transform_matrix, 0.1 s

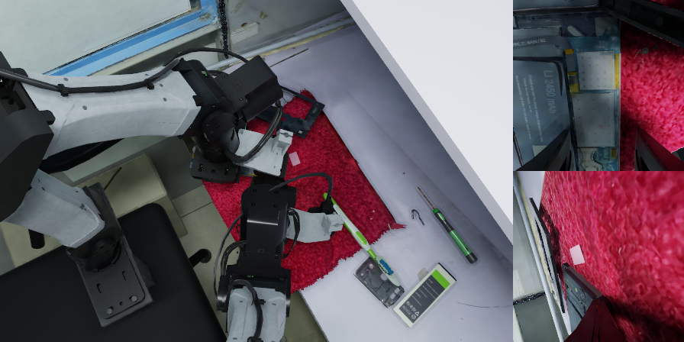R 290 201 29, 52 65 -55, -34 -43 -83, 0. L 233 259 33, 10 -1 -100, -61 -79 -6, 41. Camera 139 -25 803, 16 31 -94, 89 -47 0
right matrix: 0.782 -0.345 0.519 0.290 -0.623 -0.431 0.653 0.201 -0.001 -0.834 -0.551 0.029; gripper: 0.000
left matrix: 0.785 -0.612 0.099 0.233 -0.615 -0.789 -0.006 0.259 0.082 -0.056 -0.995 0.033; gripper: 0.041

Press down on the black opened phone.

right matrix: 0.782 -0.359 0.509 0.288 -0.623 -0.460 0.633 0.195 0.007 -0.812 -0.583 0.018
left matrix: 0.785 -0.613 0.092 0.232 -0.616 -0.788 -0.002 0.259 0.073 -0.055 -0.996 0.027
